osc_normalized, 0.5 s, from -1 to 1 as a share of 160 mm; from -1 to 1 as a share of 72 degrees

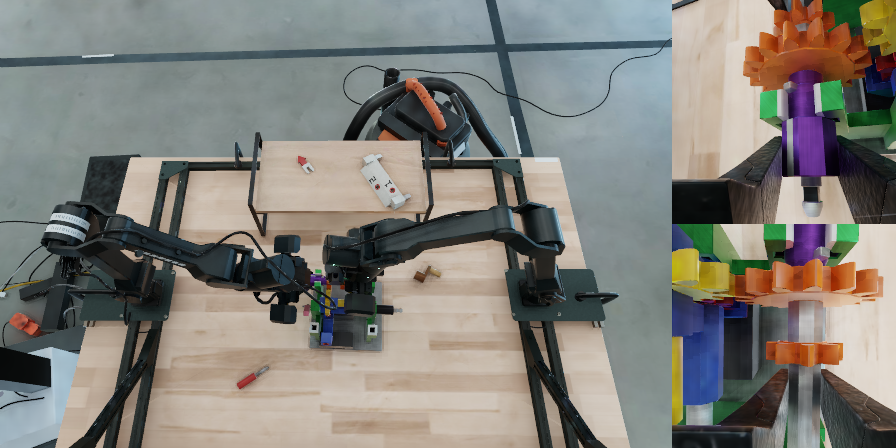R 9 -24 102, 2 29 -96, 100 -4 1, 16. L 13 76 98, 21 -62 -76, -95 5 -30, 27. Camera -295 -10 1042, 43 2 -90, 0 -100 -2

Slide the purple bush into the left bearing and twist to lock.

[0.000, 0.000, 0.000, 0.000, 0.000, 0.000, 0.27, -0.003, 0.000, 0.001, 0.000, -0.005, -0.004, -0.01]
